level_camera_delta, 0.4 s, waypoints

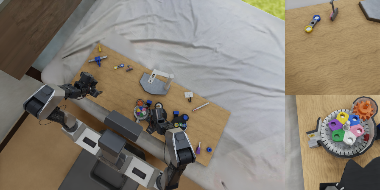R 61 1092 63, -20 97 14, 62 1 79, 18. L -286 1032 285, 30 91 30, 73 -1 -69, 71. Camera 1229, 0 97 23, 100 0 0

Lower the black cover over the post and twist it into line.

R473501499501493500482 L500500500500500500500
